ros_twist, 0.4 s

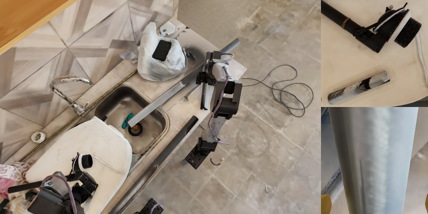R 219 -540 47, 7 -10 -99, -83 -56 -1, 81. L 270 267 323, 47 -1 -88, -3 -100 -1, 94. Camera 69 30 1071, 23 -25 -94, -74 -67 0

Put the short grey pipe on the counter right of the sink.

right_twist: {linear: {x: 0.000, y: 0.000, z: 0.001}, angular: {x: 0.00, y: 0.00, z: 0.00}}
right_gripper: {position: 0.076}
left_twist: {linear: {x: 0.000, y: 0.000, z: 0.000}, angular: {x: 0.00, y: 0.00, z: 0.00}}
left_gripper: {position: 0.094}
